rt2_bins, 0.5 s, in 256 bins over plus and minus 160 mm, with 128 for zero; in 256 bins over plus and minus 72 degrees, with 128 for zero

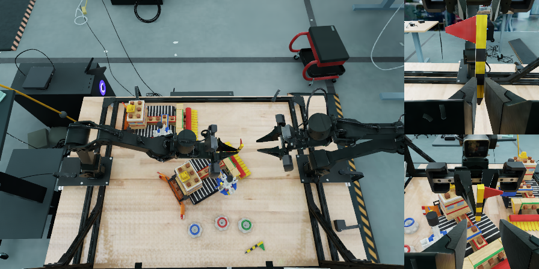R 0 -178 296, 0 93 -37, 100 -1 0, 29. L 0 -98 246, 2 -99 -16, -100 -2 0, 7. Camera -304 19 1016, 43 -1 -90, -1 -100 0

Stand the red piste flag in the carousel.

0 128 161 113 129 128 129 165 128 128 127 130 128 127 255
